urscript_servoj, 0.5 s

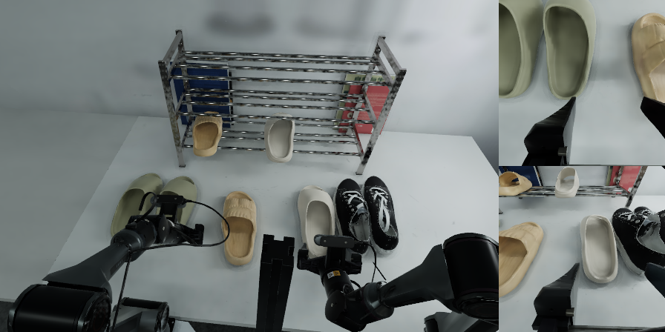R joints 82 98 -27 94 -61 -26, 218 -98 86, 87 0 -50, 1 -100 1, 100. L joints -1 63 -21 -7 24 3, 229 287 78, 47 -5 -88, 0 -100 6, 99. Camera -197 63 806, 69 6 -72, 9 -100 0
servoj([1.4332, 1.7042, -0.4694, 1.6333, -1.0624, -0.4582]) # right
rq_move(1) # right
servoj([-0.0109, 1.1055, -0.3730, -0.1224, 0.4117, 0.0453]) # left
rq_move(1) # left

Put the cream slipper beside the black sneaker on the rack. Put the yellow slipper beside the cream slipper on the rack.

rq_move(0) # right
servoj([-0.4113, 1.1175, -0.1818, -0.7002, -0.0947, 0.2770]) # left
rq_move(0) # left
